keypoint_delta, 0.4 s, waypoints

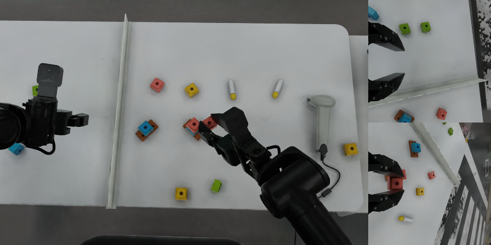R 67 1062 347, -42 65 63, 83 0 56, 31. L -307 1057 363, 2 92 40, 99 3 -13, 55. Camera 1155, 0 95 31, 100 0 0

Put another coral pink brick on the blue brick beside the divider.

R387506487489499484461499480 L408523503475488543468493492
